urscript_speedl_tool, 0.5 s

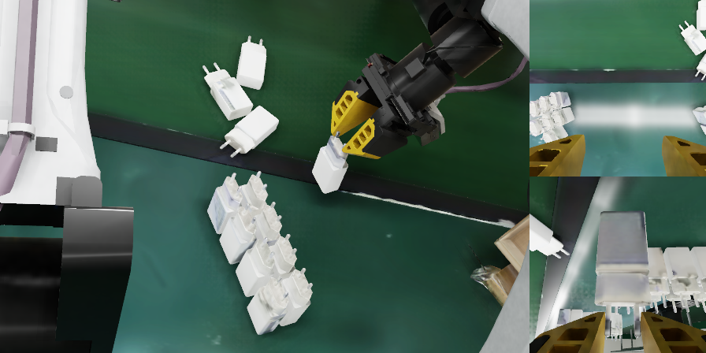R 259 570 483, -47 85 -21, 40 -1 -92, 21. L -60 396 458, 3 88 48, 100 0 -7, 47. Camera 704, 22 79 57, 96 -27 0

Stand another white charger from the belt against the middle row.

speedl(in_tool([-0.004, 0.004, 0.027, -0.02, -0.10, 0.05]), a=5) # right
rq_move(255) # right
speedl(in_tool([0.000, 0.000, 0.000, 0.00, 0.00, 0.00]), a=5) # left
rq_move(123) # left
